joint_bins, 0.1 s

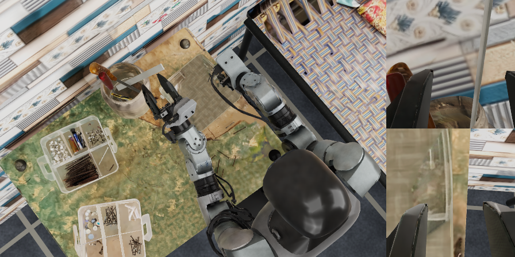R joints -51 5 -12 10 -17 68 14, 392 -117 32, 67 6 -74, 10 -99 1, 31. L joints -38 3 -9 15 19 -8 19, 428 77 204, 94 -3 33, 8 -95 -31, 42. Camera 129 188 1258, 14 -11 -98, -59 -81 1

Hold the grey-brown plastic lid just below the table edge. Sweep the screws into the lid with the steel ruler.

128 128 128 128 128 128 128 93 128 128 128 128 128 128 128 127
